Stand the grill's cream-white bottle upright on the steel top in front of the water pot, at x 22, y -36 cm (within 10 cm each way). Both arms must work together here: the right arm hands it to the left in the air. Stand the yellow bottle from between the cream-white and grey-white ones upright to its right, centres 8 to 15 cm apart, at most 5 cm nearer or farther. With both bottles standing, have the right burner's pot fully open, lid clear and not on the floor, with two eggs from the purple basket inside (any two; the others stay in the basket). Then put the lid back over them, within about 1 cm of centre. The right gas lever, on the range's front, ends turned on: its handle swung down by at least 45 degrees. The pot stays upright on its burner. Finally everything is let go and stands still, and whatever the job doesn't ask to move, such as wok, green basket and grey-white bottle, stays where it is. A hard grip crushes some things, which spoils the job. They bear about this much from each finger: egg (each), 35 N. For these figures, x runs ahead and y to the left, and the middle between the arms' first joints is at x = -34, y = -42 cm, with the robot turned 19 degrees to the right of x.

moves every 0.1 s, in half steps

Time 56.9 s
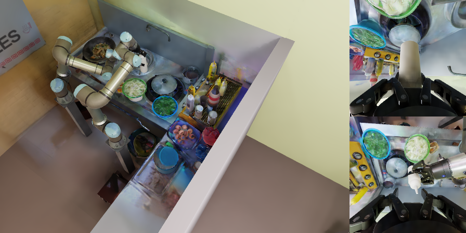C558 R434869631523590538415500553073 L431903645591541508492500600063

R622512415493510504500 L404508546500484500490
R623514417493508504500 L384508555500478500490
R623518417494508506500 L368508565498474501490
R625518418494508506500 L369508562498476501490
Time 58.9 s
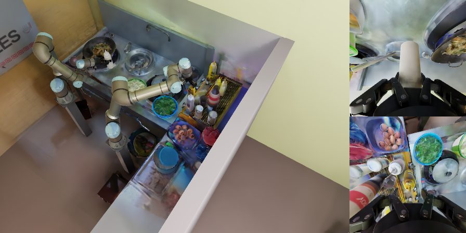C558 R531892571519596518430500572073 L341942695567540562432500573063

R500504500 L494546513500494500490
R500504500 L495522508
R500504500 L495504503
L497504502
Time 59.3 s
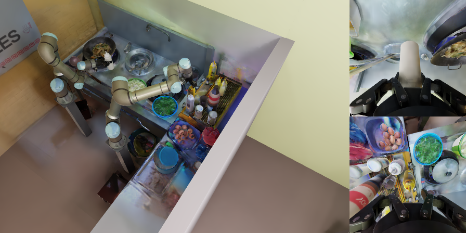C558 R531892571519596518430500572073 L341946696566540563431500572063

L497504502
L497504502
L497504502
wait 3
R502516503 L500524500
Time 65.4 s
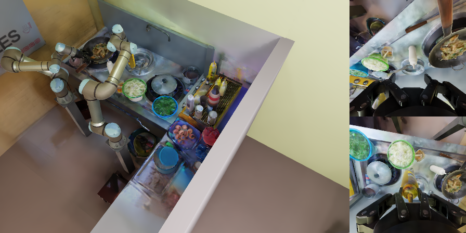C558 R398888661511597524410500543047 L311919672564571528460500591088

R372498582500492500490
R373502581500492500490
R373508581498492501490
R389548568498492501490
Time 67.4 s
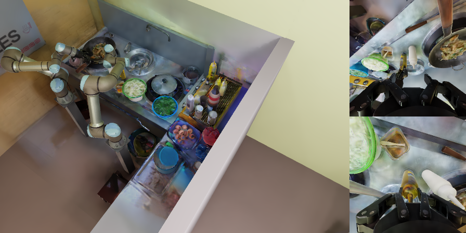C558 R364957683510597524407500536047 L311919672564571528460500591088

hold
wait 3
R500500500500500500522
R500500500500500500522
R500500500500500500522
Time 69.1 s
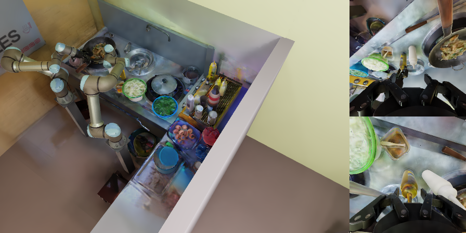C558 R364957683510597524407500536069 L311919672564571528460500591088

R493440485
R490394476
R487370471
R496360455501504502480
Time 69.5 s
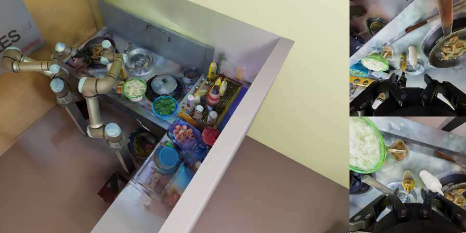C558 R363939678510597524407500536068 L311919672564571528460500591088

R507364444501508502480
R542406420499520503482
R571442402498530504500
R596488389499540506500
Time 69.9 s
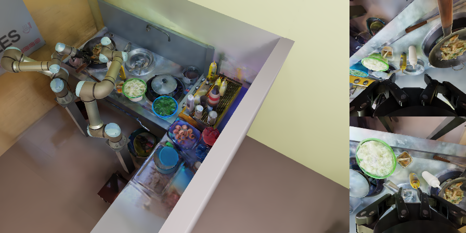C558 R371924664511597522412499548049 L311919672564571528460500591088

R599504390499540506500
R600514391499540506500
R601514393499540506500
R602514392499540506500
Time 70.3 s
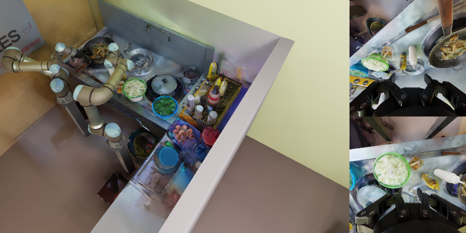C558 R389926644513598518427497569049 L311919672564571528460500591088

R600514391499540506500
R600512391499540506500
R600514391499540506500
R601514390499540506500
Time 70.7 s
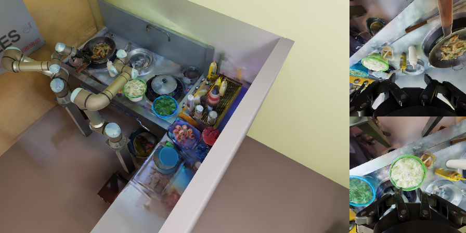C558 R407928624514598514447495585049 L311919672564571528460500591088

R599516390499540506500
R599514390499540506500 L528500492500502500475
R600516391499540506500 L559502485501502502475
R600514391499540506500 L604502474499506503476
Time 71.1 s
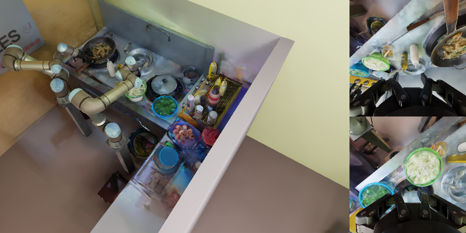C558 R426931604513599510470495595049 L318919670564571528461500592066

R599516390499540506500 L625502467498508504492
R599514390499540506500 L642504464498508504500
R599516390499540506500 L641504462499508506500
R598514392499540506500 L642504464499508506500
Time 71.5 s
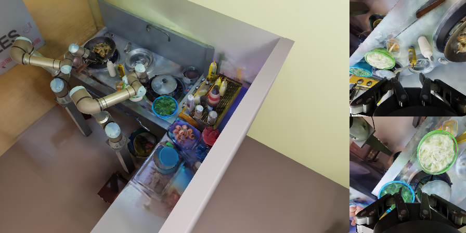C558 R444934584512599506495495600049 L342919664563574524465500594062

R598516392499540506500 L642502464499510506500
R598514392499540506500 L643504461499510506500
R599518390497540507500 L641504462499508506500
R599516390497540507500 L641504462498508504500
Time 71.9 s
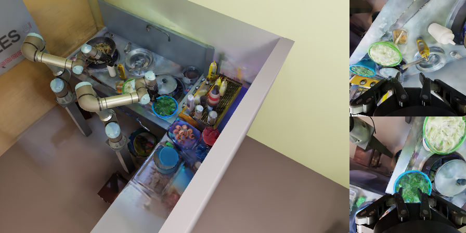C558 R462936564510600502521497598049 L368920658562576520470499595062

R600514391499540506500 L641502462498508504500
R600514391499540506500 L643504461498510504500
R601516393499540506500 L643504461499508506500
R604518394499542506500 L641506462499508506500
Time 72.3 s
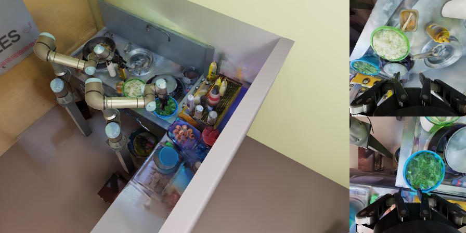C558 R480939545506600499545499589049 L395921651561578516475500597062

R605520395500542504500 L641506462499508506500
R608520398499542503500 L641516465499510506500
R608520400501542502500 L641524465500508504500
R609522402502544503500 L638538469500506504500
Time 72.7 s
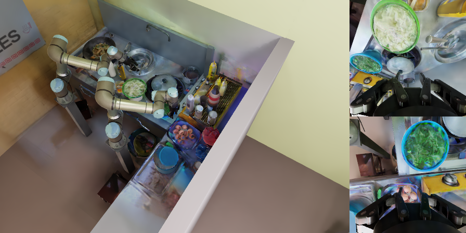C558 R500943526504600497567500574049 L420924645559580512480500598062

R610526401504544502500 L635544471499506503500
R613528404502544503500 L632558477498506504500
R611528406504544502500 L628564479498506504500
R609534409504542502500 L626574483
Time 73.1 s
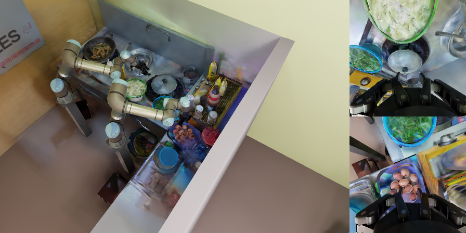C558 R520948509501600499585500553049 L445934641558581510483500599062

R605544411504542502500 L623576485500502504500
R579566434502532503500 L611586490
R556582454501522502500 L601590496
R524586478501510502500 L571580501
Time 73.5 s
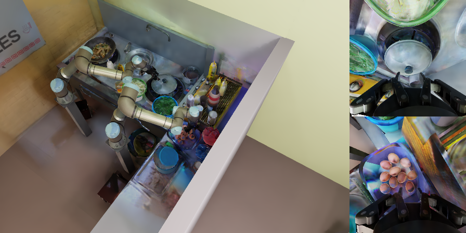C558 R533959498500600500593500536049 L464949639556582509484500599062

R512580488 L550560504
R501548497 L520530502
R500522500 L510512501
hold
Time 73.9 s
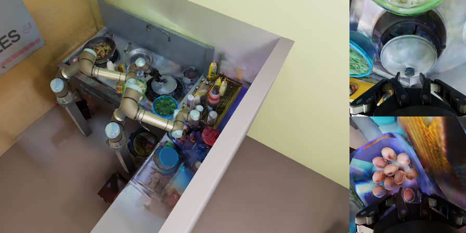C558 R534967497500600500594500535049 L469955640556582509484500599062

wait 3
R503496489500488500500 L506508501
R506490482500476500500 L513514502
R510480470500458500500 L518520503
R514476466500450500500 L518522503
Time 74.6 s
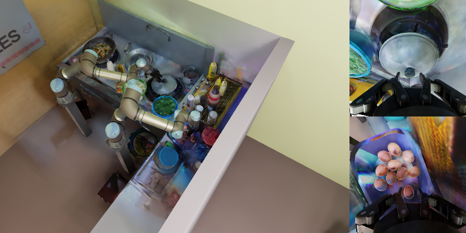C558 R535965494499600500586500551049 L471957640556582509484500599062

R513506471500460500500 L517522504
R508540483500476500500 L514518503
R503558493500492500500 L513516502
R500552496 L513516502
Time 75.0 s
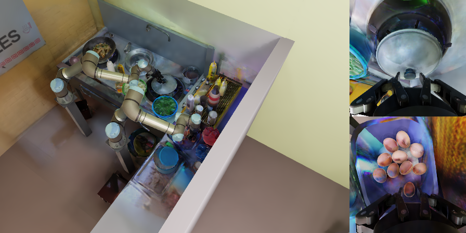C558 R537971491499600500578500563049 L474961641556582509484500599062

R499544498 L510516501
R500542500 L510516501
R502526499499500498492 L506510501500502500460
R502510499499500498492 L506504501500502500460
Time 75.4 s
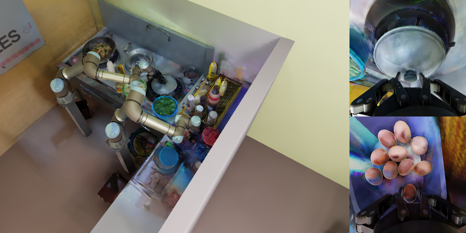C558 R537978490500600500578500563045 L475963641556582509484500599053

R500500500500500500493 L500498500500502500460
L500500500500500500460
L500500500500500500460
L500500500500500500460
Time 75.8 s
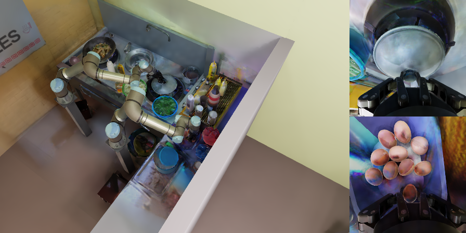C558 R536978491499600500578500563042 L475963641556582509485500599041

L500500500500500500460
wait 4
R500480500 L500480500
R500460500 L500460500
R500434500 L500432500
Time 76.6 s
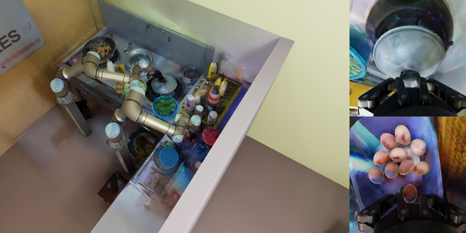C558 R537973490499600500578500563042 L475960641556582509485500599041

R500424500 L500416500
R500430500 L500424500
R500444500 L500438500
R500470500 L502464499
